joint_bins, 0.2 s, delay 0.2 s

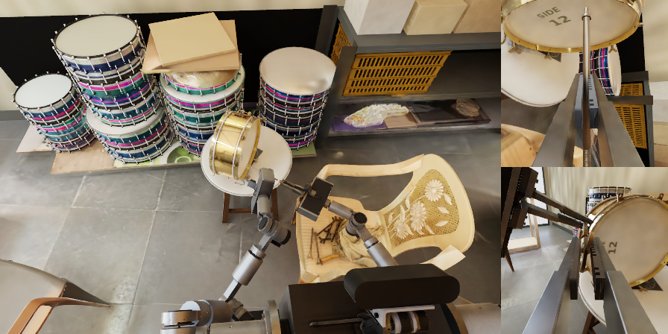R joints 125 -95 -112 -54 101 35 -94, 551 49 372, 56 83 0, 83 -56 2, 8. L joints -99 -109 134 -97 49 63 -116, 607 138 373, 92 -5 -39, 37 -26 89, 5. Camera -46 230 1328, 58 -4 -81, -7 -100 1

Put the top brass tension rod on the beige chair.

129 127 128 129 128 128 127 0 128 128 128 129 130 127 127 0
